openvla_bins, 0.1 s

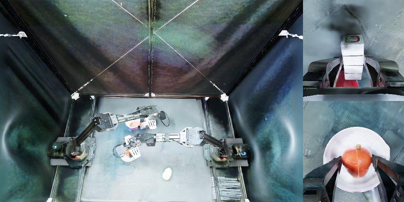R -156 346 1168, -41 59 69, -48 -79 39, 50. L -38 171 1270, -21 49 85, 28 86 -42, 36. Camera 1235, 2 -45 -89

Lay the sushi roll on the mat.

129 127 127 128 128 128 52 128 128 128 128 128 128 0
